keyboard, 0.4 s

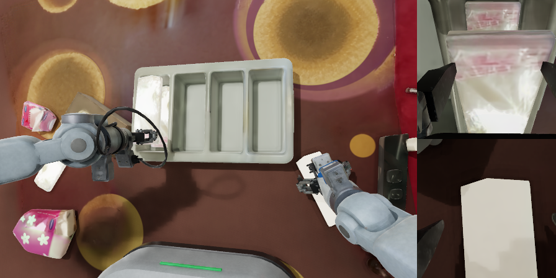R 124 856 -11, -15 94 30, 90 0 43, 101. L -370 754 91, 0 98 17, -100 0 1, 75. Camera 901, -22 97 9, 97 23 0

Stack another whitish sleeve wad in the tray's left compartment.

R> f11 s1 i1 q1 L> f12 w1 k3 x41
